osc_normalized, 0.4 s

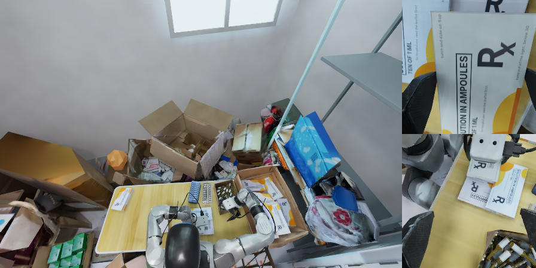R 199 -181 192, -26 66 -71, 93 36 -1, 81. L 172 -13 56, 5 -16 -99, -99 -15 -2, 75. Camera -49 -63 1125, 67 -3 -74, -7 -100 -3

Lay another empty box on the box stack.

[0.002, 0.003, 0.000, 0.000, 0.000, 0.000, -1.00, -0.025, -0.087, 0.002, 0.009, 0.020, -0.068, -0.59]
